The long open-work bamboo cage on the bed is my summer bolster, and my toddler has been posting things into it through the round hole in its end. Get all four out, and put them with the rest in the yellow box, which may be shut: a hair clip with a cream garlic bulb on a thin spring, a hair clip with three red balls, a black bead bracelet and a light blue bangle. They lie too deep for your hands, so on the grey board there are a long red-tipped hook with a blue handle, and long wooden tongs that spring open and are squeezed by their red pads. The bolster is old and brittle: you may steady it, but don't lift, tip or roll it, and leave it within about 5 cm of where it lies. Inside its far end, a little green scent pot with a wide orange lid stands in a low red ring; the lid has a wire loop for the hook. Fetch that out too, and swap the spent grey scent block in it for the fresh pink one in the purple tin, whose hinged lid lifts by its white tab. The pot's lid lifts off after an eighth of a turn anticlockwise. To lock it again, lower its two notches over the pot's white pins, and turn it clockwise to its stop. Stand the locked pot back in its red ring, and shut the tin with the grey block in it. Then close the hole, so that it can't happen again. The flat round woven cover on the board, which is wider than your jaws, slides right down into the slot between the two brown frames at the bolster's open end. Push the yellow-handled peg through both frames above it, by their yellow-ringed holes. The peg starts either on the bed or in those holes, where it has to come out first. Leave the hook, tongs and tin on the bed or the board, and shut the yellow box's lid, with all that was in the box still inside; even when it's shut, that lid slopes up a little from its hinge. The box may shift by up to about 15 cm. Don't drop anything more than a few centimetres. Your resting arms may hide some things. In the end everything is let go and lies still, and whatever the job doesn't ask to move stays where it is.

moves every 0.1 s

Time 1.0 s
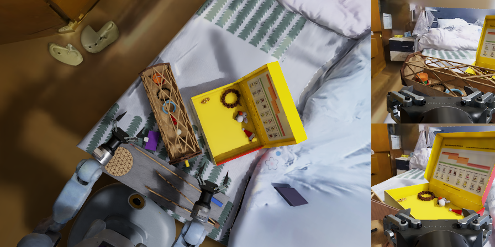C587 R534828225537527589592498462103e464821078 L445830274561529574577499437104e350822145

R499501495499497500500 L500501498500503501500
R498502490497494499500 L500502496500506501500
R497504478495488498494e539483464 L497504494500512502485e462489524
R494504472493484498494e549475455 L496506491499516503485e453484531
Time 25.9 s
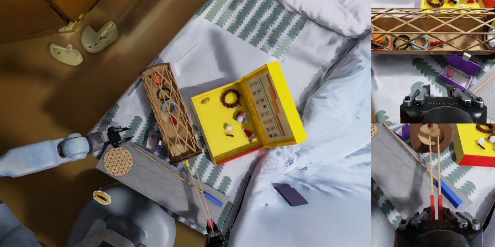C587 R524837162486580559595494531022e517740036 L436837257552583519532501405034e314747221

R483505529
R485504529501499501500
R486504533
R487504535501499500500
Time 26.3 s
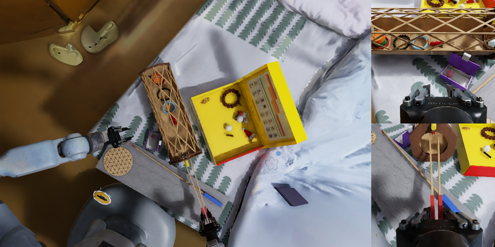C587 R518838175485579559595495531022e529740047 L436837257552583519532501405034e314747221

R492502521
R493503521
R491504529501500500500
R488504535
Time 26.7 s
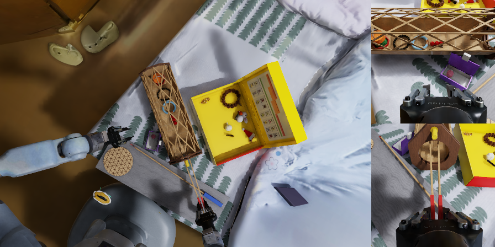C587 R514839186484578560595495532022e538738059 L436837257552583519532501405034e314747221

R493504521
R493504521501499500500
R491505528
R488506534
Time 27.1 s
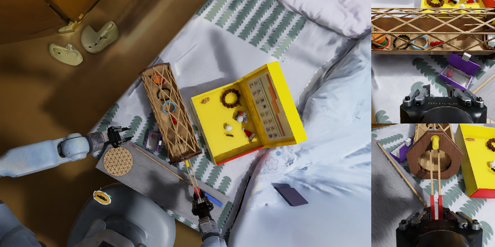C587 R511841195484577561595495532022e545736072 L436837257552583519532501405034e314747221

R493504522
R494505519501500500500
R494507520
R493506521
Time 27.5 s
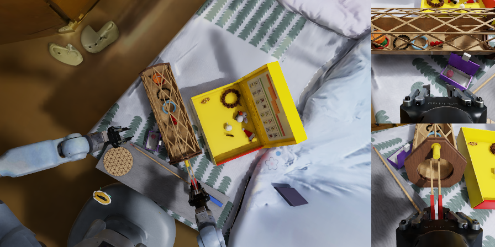C587 R507843205483577562595495532022e550736086 L436837257552583519532501405034e314747221

R495505518
R496504514
R497503510
R498503508
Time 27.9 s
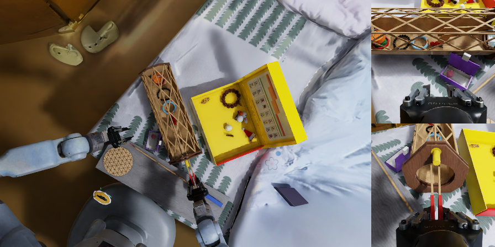C587 R506844210483577562595495532022e551736093 L436837257552583519532501405034e314747221

R498504508
R498504507
R498504507
R498503507
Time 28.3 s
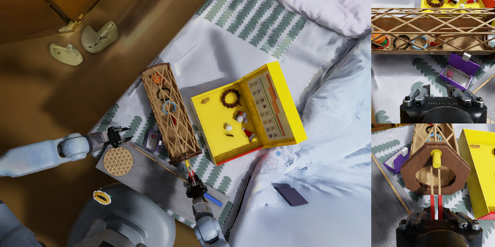C587 R505845213483577561595495532022e551736097 L436837257552583519532501405034e314747221

R498503506
R499502504
hold
hold
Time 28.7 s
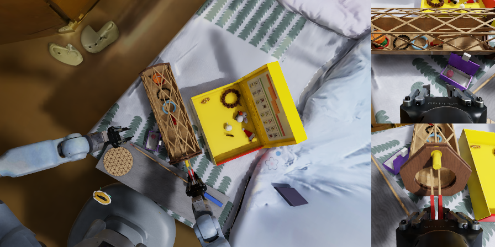C587 R505846214484577562595495532022e552737099 L436837257552583519532501405034e314747221

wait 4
R500500500497500499500
R500501501495500498500
R500502504497500498500
R501506503
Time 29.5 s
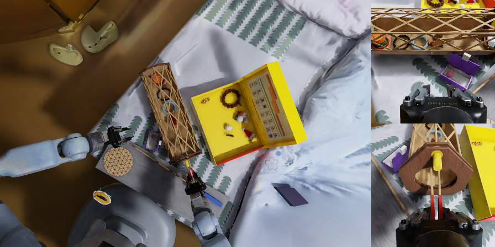C587 R505847214485580558595494532022e552736102 L436837257552583519532501405034e314747221

R501508500
R501506499
R501504499499500499495
R501504499499500499505
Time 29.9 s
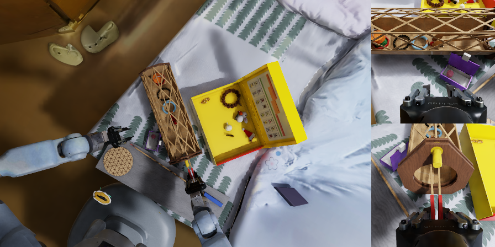C587 R505849215485580558595494532022e552737103 L436837257552583519532501405034e314747221

R500503499500500500490
R500502499
R501501498499500500480
R501501498499500500480
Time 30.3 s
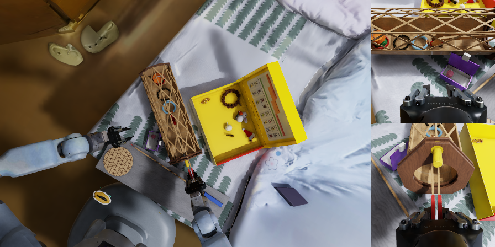C587 R505849215486580558595494532020e552737104 L436837257552583519532501405034e314747221

R501501499500500500481
R500497499
R500494498
R499487498
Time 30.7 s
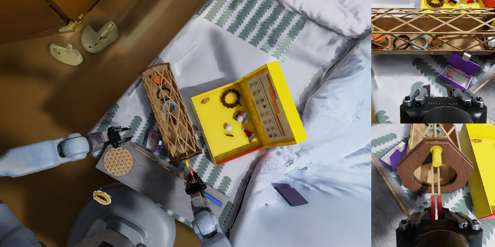C587 R505848214486581558595494532020e552736103 L436837257552583519532501405034e314747221

R498483500501499500490e499490493
R498484501e499490495
R499488499
R499494498
